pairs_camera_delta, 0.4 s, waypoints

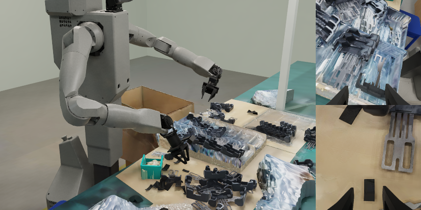R 137 270 1730, 51 85 10, -47 37 -80, 32. L 292 -40 2170, -41 78 -48, -91 -37 17, 41. Camera 909, 0 -94 -34

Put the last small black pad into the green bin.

R: position x=-2 y=+50 z=+23 rotation rx=-0.2 ry=+0.6 rz=-0.1 grip=+1 | L: rotation rx=+0.0 ry=+0.0 rz=+0.0 grip=+1
